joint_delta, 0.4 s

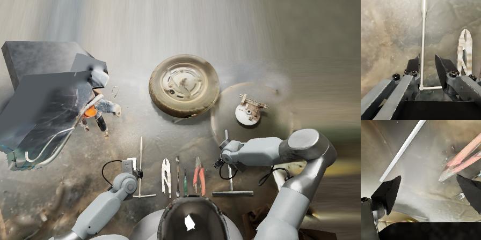R joints 33 56 -115 97 -69 25 -23, 408 -206 190, 14 0 -99, -64 76 -9, 80. L joints 63 -44 4 -110 -82 37 -52, 366 240 184, 38 0 -92, 1 -100 0, 22. Camera 70 24 1612, 37 -1 -93, -3 -100 0

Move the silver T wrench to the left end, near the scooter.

L489510513494491493494501
